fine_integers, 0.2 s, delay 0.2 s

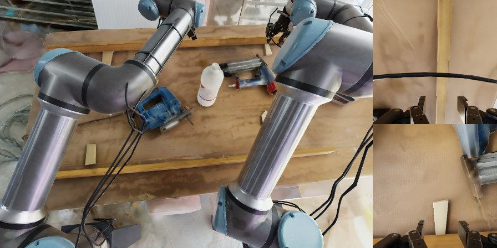R 784 -518 74, 10 -1 -100, 6 100 0, 53. L 831 -136 89, 0 -44 -90, 100 1 -1, 50. Camera 78 1 768, 40 -8 -91, -10 -99 5
78358,-51813,7409,944,30436,-99,5345,83101,-13637,8916,19563,19883,-4548,5015

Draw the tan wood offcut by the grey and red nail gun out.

78330,-51708,3573,952,30475,-79,5367,83249,-13787,4379,19567,19894,-4557,5039
